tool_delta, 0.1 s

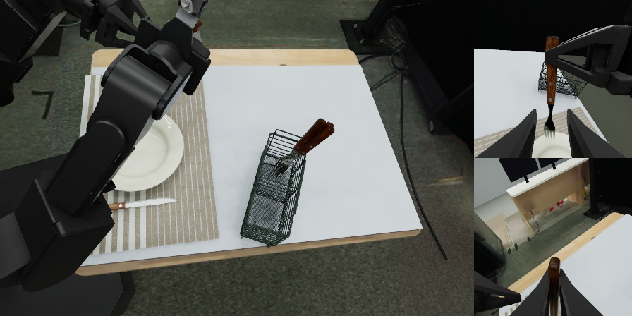R -28 345 374, 30 30 90, 87 29 -39, 9. L -99 378 389, 89 28 -37, -28 -29 -91, 33. Camera 650, 11 90 42, 99 -13 0

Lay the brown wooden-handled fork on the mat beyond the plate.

R496497498501500502491 L496501513499498499499
